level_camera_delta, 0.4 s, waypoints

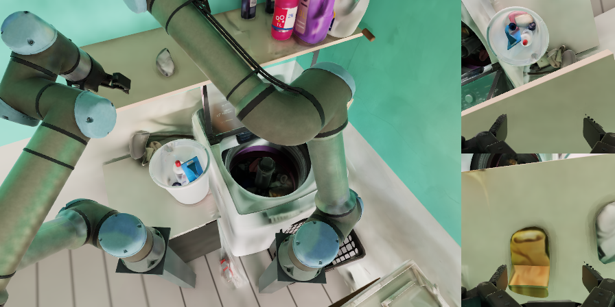R -136 495 792, 3 96 27, -93 13 -35, 88. L -353 539 561, 2 88 47, -100 0 6, 88. Camera 603, 0 85 53, 100 1 0

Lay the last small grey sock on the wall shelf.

R584509360497511503499
